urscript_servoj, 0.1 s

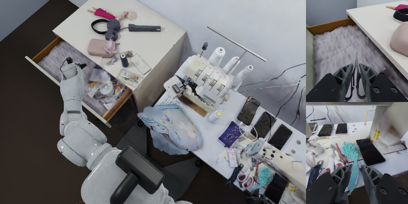R joints -147 -52 129 -114 56 25 -3, 300 -517 47, 74 -20 -64, -26 -96 0, 25. L joints 93 -55 -131 -56 -41 37 16, 249 763 -71, 29 58 -76, 90 -44 0, 15. Camera 94 -16 1044, 24 19 -95, 62 -78 0
servoj([-2.5578, -0.9083, 2.2507, -1.9823, 0.9825, 0.4373, -0.0587]) # right
rq_move(174) # right
servoj([1.6260, -0.9601, -2.2840, -0.9836, -0.7183, 0.6471, 0.2775]) # left
rq_move(206) # left

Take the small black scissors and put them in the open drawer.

servoj([-2.5260, -0.9029, 2.2149, -1.9650, 0.9818, 0.4316, -0.0879]) # right
rq_move(178) # right
servoj([1.5997, -0.9514, -2.2579, -0.9185, -0.7048, 0.6065, 0.2548]) # left
rq_move(255) # left
